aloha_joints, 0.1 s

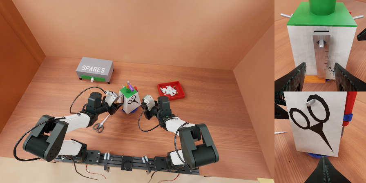R joints 19 81 25 20 -30 -20, 301 -60 110, 51 69 -51, 80 -59 -1, 0. L joints -17 77 21 28 26 14, 311 81 125, 64 -64 -43, -71 -70 -1, 44. Camera -132 -47 920, 55 3 -83, 9 -100 2
[-0.303, 1.346, 0.362, 0.490, 0.457, 0.241, 0.47, 0.329, 1.419, 0.440, 0.355, -0.528, -0.341, 0.00]

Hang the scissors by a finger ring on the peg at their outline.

[-0.279, 1.288, 0.322, 0.461, 0.480, 0.256, 0.47, 0.329, 1.419, 0.440, 0.355, -0.528, -0.341, 0.00]
